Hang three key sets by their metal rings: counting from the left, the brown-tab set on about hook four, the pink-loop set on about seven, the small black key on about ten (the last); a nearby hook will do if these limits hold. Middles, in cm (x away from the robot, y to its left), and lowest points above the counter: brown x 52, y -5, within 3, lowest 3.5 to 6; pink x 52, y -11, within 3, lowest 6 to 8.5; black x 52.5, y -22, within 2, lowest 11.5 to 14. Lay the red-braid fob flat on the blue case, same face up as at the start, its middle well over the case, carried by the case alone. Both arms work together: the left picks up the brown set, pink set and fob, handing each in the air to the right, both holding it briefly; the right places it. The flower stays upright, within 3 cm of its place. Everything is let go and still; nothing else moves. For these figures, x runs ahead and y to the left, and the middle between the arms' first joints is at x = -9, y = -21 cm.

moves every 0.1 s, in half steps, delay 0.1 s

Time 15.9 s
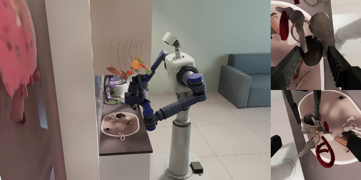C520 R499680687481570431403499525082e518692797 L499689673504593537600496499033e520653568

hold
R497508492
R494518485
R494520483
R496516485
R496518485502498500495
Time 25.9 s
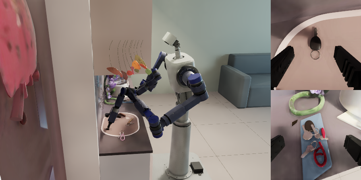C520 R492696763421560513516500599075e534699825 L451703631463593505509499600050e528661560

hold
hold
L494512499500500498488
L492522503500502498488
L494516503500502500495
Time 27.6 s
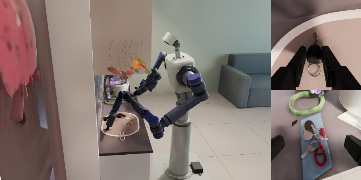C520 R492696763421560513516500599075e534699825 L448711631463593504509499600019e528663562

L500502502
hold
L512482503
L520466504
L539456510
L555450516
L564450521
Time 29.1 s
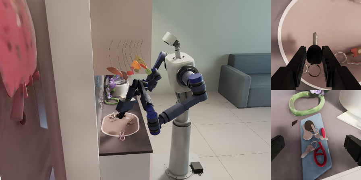C520 R492696763421560513516500599075e534699825 L472692639464593504565522573019e525653558

L498498498461598504490
L498496498461596506490
L498496500461596506490
L498498500461598504490
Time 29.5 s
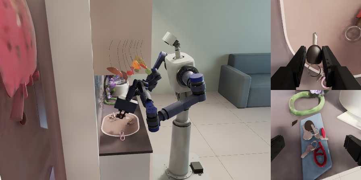C520 R492696763421560513516500599075e534699825 L472692639463593504593536510019e524645555

L498498500461596504490
L500498498478552502490
L500498500496510502490
hold
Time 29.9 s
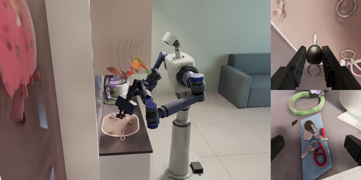C520 R492696763421560513516500599075e534699825 L472692639463593503578533447019e523637554

hold
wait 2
L493496505498504502490e495498508
L477484524491516509490e483494524
L459470548484530518490e469488545
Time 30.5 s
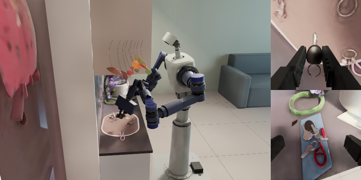C520 R492696763421560513516500599075e534699825 L471691640461592503575534443019e522637555

L442454570477542526490e459482564
L436440590470550533490e455478582
L438428606466554536490e453474593
L445422615462554538490e457472602
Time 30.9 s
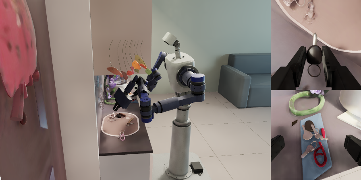C520 R492696763421560513516500599075e534699825 L460683653446584502550534420019e515634566

L455418618459550540490e465470603
L469420613462544538490e473472598
L481426601466538533490e481476584
L491442580473528525490e489480563
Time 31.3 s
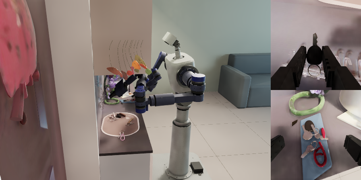C520 R492696763421560513516500599075e534699825 L450664679424565505504513401019e507628588

L497466548484516516490e494488540
L500488518495506506490e498496516
hold
hold
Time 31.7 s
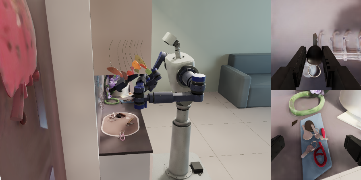C520 R492696763421560513516500599075e534699825 L450658688419558507493503400019e506626596

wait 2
L494510501
L488520503
L486526502
L490516501
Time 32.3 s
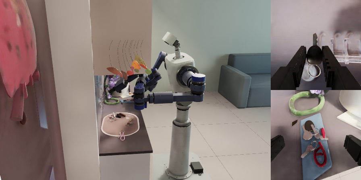C520 R492696763421560513516500599075e534699825 L448661688419558507493503400019e506627596

L492516501
L488522503
L486526502
L492516501
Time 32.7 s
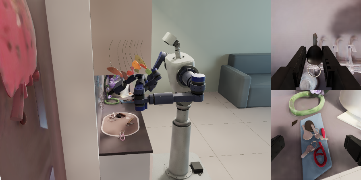C520 R492696763421560513516500599075e534699825 L446664688419558507493502400019e506629596

L492514501
L490518503
L490520503
L490516501
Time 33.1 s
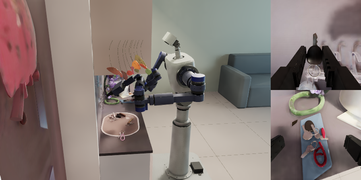C520 R492696763421560513516500599075e534699825 L443668689419558507493502400019e506631596

L494510501
L492506501
L488506499
L488506499
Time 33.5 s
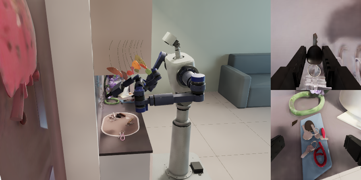C520 R492696763421560513516500599075e534699825 L441670689419558507494503400019e506632596

L492504499
L494504499
L494506499
L494508499
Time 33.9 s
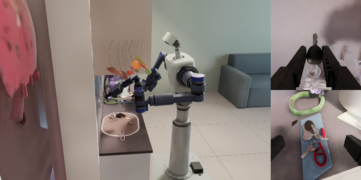C520 R492696763421560513516500599075e534699825 L440671689419558507494503400019e506632597

L494508499
L496504500
L496504500
L496506500
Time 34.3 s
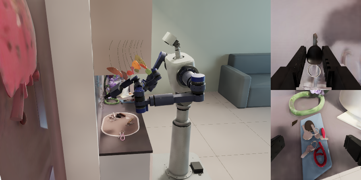C520 R492696763421560513516500599075e534699825 L439673689419558507494503400019e506633597

L496506500
L498504500
L498504500
L496504500
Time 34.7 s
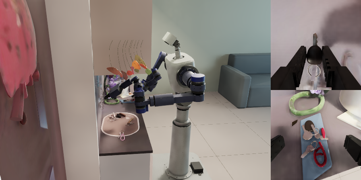C520 R492696763421560513516500599075e534699825 L438674689419558507494503400019e506633597

L496504500
hold
L500504500
L498504500
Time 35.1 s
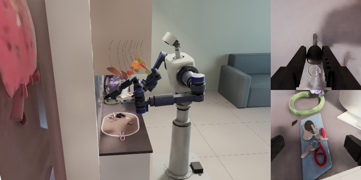C520 R492696763421560513516500599075e534699825 L438674689419558507494503400019e506633597

L498504500
L498504498
L498504500
L496504500
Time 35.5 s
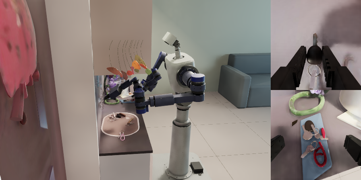C520 R492696763421560513516500599075e534699825 L437675688419558507494503400019e506634597

L496504500
hold
hold
hold
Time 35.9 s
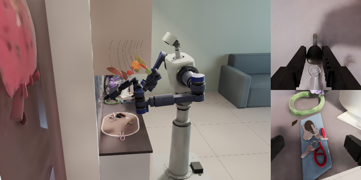C520 R492696763421560513516500599075e534699825 L437676688419558507494503400019e507634596

hold
L500500500500500500518
L502500500500500500518
L500500500500500500514
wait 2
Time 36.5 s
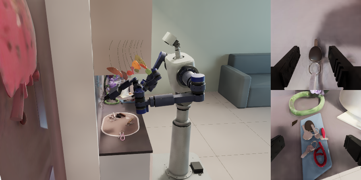C520 R492696763421560513516500599075e534699825 L437676688419558507494503400036e507634596

hold
L528480503
L556460506
L564452507
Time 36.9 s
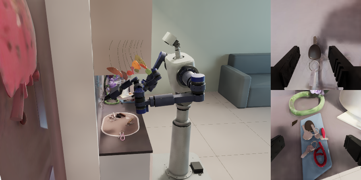C520 R492696763421560513516500599075e534699825 L440674688419558506494502400036e506633597

L564452507
L538472506
L510492503
hold
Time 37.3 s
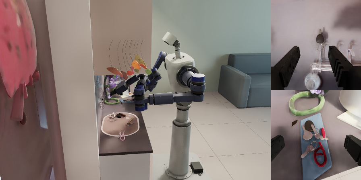C520 R492696763421560513516500599075e534699825 L450666690419557507493503400036e506630598

hold
L502504496502496496500e500506500
L510520485513484487500e504524498
L521540472529470475500e509546493
L537560460538456462500e513568489
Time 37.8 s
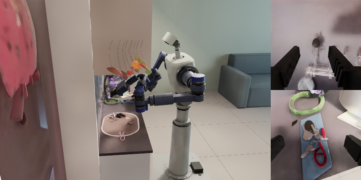C520 R492696763421560513516500599075e534699825 L451668688421561505499507400036e506632598

L552574451543446452500e521584490
L566586447544438445500e529596489
L581592444543434440500e535600490
L592590448537432438500e543600491
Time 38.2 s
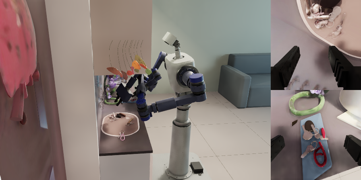C520 R492696763421560513516500599075e534699825 L463684677449586501551531419036e511651595

L596582450529436437500e547594493
L593570458523444440500e547584495
L584554465518454450500e545570495
L567538475510466463500e537554496
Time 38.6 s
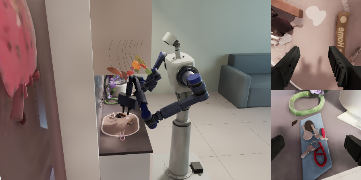C520 R492696763421560513516500599075e534699825 L480698668486599505588515454036e519668594

L540522484505480476500e522532498
L515508494503494490500e508512499
L504502500
hold
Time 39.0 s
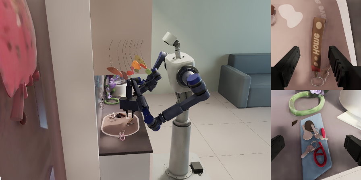C520 R492696763421560513516500599075e534699825 L489703664503600509595500470036e524675593

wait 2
L502512498
L502524498500504500500
L504524498
L502524500
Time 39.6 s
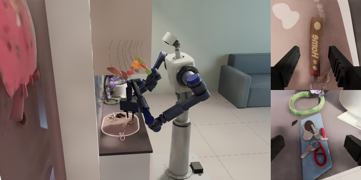C520 R492696763421560513516500599075e534699825 L490706664504600509595499468036e526676592

L500526502e503500490
L502520502e501498490
L502514500
L500506500498500502465
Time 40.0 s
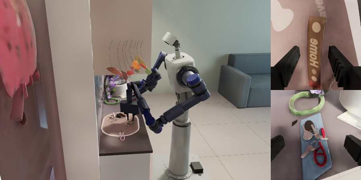C520 R492696763421560513516500599075e534699825 L490710665504600509595500468036e527677591

L500502500498500502465
L500500500500500500478
L498500500500500500481
L500500500500500500481
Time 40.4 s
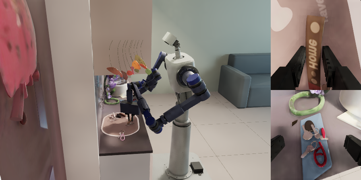C520 R492696763421560513516500599075e534699825 L490711665503600508595500468020e527677591

L500500500500500500481
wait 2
L500484500
L502468500
L504448500
L506438501
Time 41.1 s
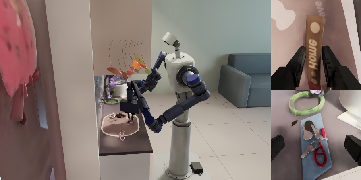C520 R492696763421560513516500599075e534699825 L490707664503600508595500468020e525675592

L508430503
L508426503e466450496
L504456500e477462489
L498486498
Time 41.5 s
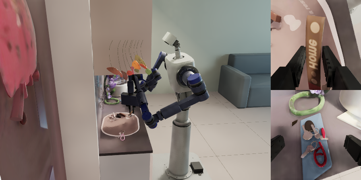C520 R492696763421560513516500599075e534699825 L492693665503600508595500468020e520669593

hold
hold
L502502500502502498490e502502498
L506502503504506496490e504504498
L511504505507512491490e506508499
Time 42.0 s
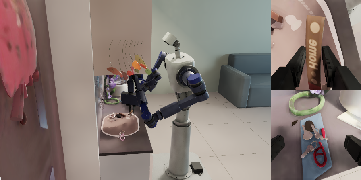C520 R492696763421560513516500599075e534699825 L492692665504600509594499466020e520668592

L519506508511516487490e508512497
L525506511516520484490e513518493
L529504513522526482490e515520494
L533502514526528481490e517524492
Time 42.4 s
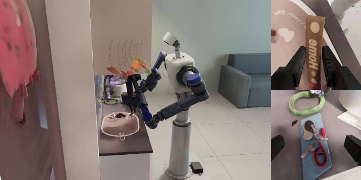C520 R492696763421560513516500599075e534699825 L497693667515597518588495453020e522671591

L536498516530530479490e519526492
L536492518536532480490e523528492
L536486518542534481490e525530493
L536480516548532483490e527532491
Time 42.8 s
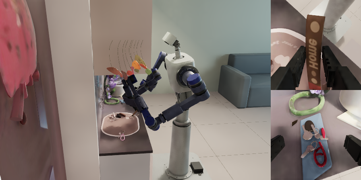C520 R492696763421560513516500599075e534699825 L504692670535587535573498432020e526676590

L533474514554530486490e529534489
L529468511556528488490e531532491
L525460509559526490490e531532493
L520454504563520493490e531530491
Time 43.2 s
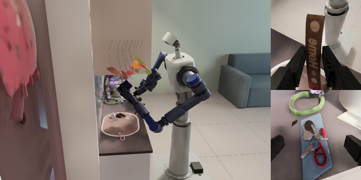C520 R492696763421560513516500599075e534699825 L511685673553564556556523420020e532683588

L512450499563516495490e533530492
L507448495564512499490e533528494
L501448488564506501490e533528492
L494450481560502503490e533526494
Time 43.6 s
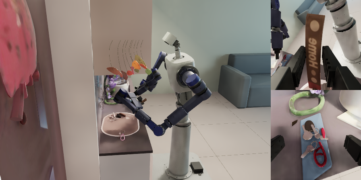C520 R492696763421560513516500599075e534699825 L513674672561532572547558434020e538689586

L490450477558498504490e531524495
L489452475554494506490e529522495
L487460472548492505490e527518495
L487466472542492505490e523516496
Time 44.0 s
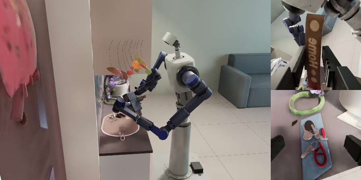C520 R492696763421560513516500599075e534699825 L511664667559502581545582465020e545694585

L487470472536492506490e518512498
L488476477528492505490e514510498
L490484483520494502490e510506497
L495492489512496501490e506504499
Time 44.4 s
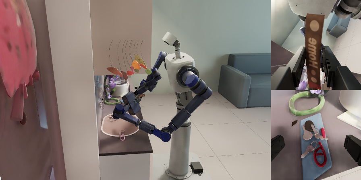C520 R492696763421560513516500599075e534699825 L508658662554485582543590489020e548696584

L498496496e502502500
hold
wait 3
R499500494496500500500e500500500
R495500475488498501500e500502498
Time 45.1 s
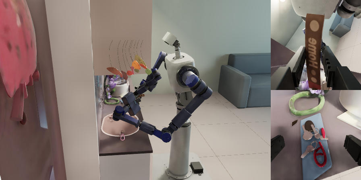C520 R492696763421560513516500599075e534699825 L508657661553482583543590492020e549697584

R489498451477496504500e501502494
R486496426467494504500e501504490
R486494404459492504500e500504486
R488490386450490500500e500504482
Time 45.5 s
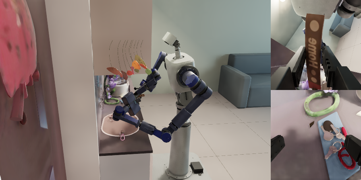C520 R489695751419559498512520597075e534700823 L508657661553482583543590492020e549697584

R494484373442490498500e502504482
R503478365436490493500e500506480
R512470358431490488500e500506478
R520462359428490482500e500504478
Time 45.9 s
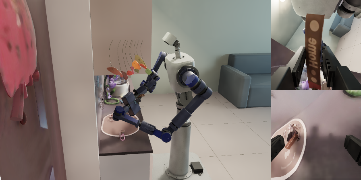C520 R489691723422553466508561579075e534701819 L508657661553482583543590492020e549697584

R529452366428488476500e502504478
R534444375429488472500e502504478
R537440387431488470500e502504480
R537436401437488469500e502504480
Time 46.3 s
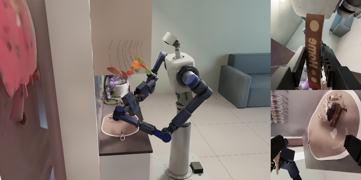C520 R495680695435539435518591537075e534701814 L508657661553482583543590492020e549697584

R535436417443488468500e500502480
R531440435451488470500e500502484
R525448452460490476500e502502486
R518460468472494481500e501502488
